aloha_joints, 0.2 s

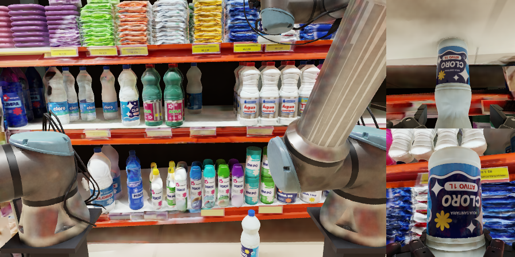R joints 100 -120 125 -173 -111 4, 431 -237 1028, 96 -20 -19, 20 98 0, 72. L joints 134 16 99 -263 -130 22, 366 653 157, 92 0 -40, 0 100 0, 87. Camera -562 -4 861, 97 4 -24, 3 -100 -3
[2.345, 0.272, 1.729, -4.594, -2.271, 0.376, 1.00, 1.739, -2.093, 2.181, -3.025, -1.940, 0.078, 0.83]

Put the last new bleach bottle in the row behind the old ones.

[2.264, 0.395, 1.481, -4.658, -2.238, 0.226, 1.00, 1.739, -2.093, 2.181, -3.025, -1.940, 0.078, 0.38]
